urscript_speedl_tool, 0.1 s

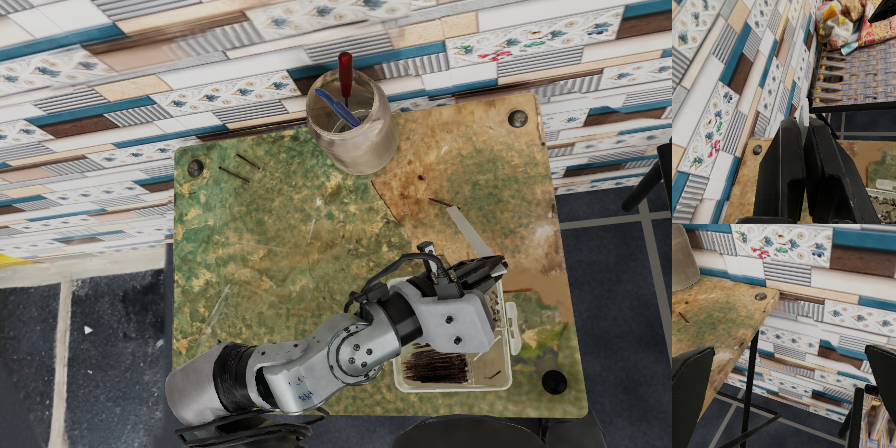R 267 677 101, -41 28 87, 91 6 42, 82. L 14 577 98, 80 38 46, 24 50 -83, 2. Camera 870, -25 94 25, 97 25 0

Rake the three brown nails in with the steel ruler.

speedl(in_tool([0.000, 0.000, 0.000, 0.00, 0.00, 0.00]), a=5) # right
rq_move(0) # right
speedl(in_tool([0.000, 0.000, 0.000, 0.00, 0.00, 0.00]), a=5) # left
rq_move(255) # left
